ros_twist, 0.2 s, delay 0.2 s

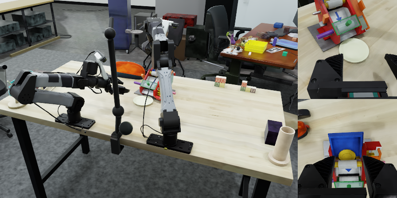R 478 -37 207, 51 -8 -85, -21 -98 -3, 59. L 228 78 131, 68 -66 -32, -70 -72 2, 93. Camera -879 -484 740, 81 31 -49, 36 -93 0

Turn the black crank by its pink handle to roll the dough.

right_twist: {linear: {x: -0.069, y: -0.088, z: 0.026}, angular: {x: 0.73, y: 0.14, z: -0.83}}
right_gripper: {position: 0.058}
left_twist: {linear: {x: 0.000, y: 0.000, z: 0.000}, angular: {x: 0.00, y: 0.00, z: 0.00}}
left_gripper: {position: 0.093}
